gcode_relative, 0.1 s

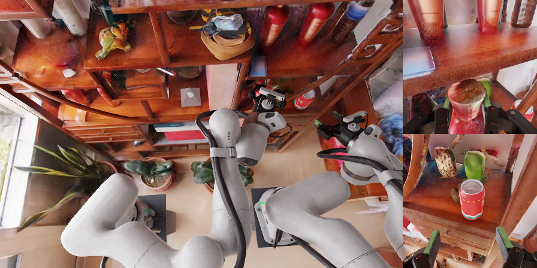R 338 -530 139, 83 30 -47, 34 -94 0, 83. L 433 -286 282, 90 -42 -14, -42 -91 1, 43. Camera -38 1 1122, 32 -1 -95, -6 -100 -1

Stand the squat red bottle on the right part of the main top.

T1 G91 G1 X0.0 Y0.0 Z0.0 A0.0 B0.0 C0.0 S82.5
T2 G91 G1 X7.6 Y-3.8 Z-2.4 A0.0 B-0.2 C0.2 S3.7
